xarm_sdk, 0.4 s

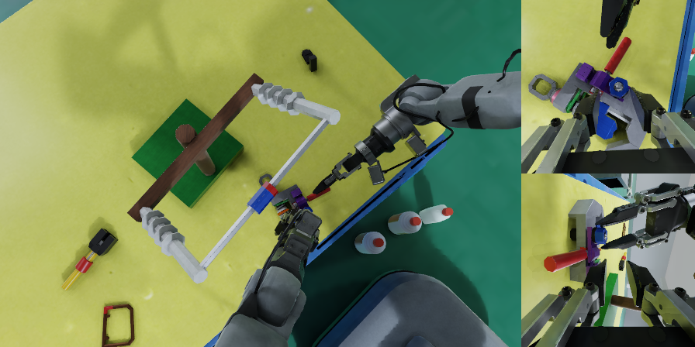R 475 -93 80, 8 96 -26, 2 26 97, 26. L 455 -36 49, 22 -53 -82, -94 -33 -3, 35. Camera 463 91 957, 14 -13 -98, -67 -74 0
right.set_servo_cartesian([474.9, -93.1, 79.7, 105.0, 0.3, 175.3])
right.set_gripper_position(216)
left.set_servo_cartesian([454.8, -36.2, 49.2, -177.7, -35.0, -71.8])
left.set_gripper_position(300)

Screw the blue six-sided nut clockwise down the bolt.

right.set_servo_cartesian([475.0, -93.2, 79.8, 105.0, 0.3, 175.3])
right.set_gripper_position(218)
left.set_servo_cartesian([449.5, -41.2, 50.2, -177.8, -35.5, -59.2])
left.set_gripper_position(302)
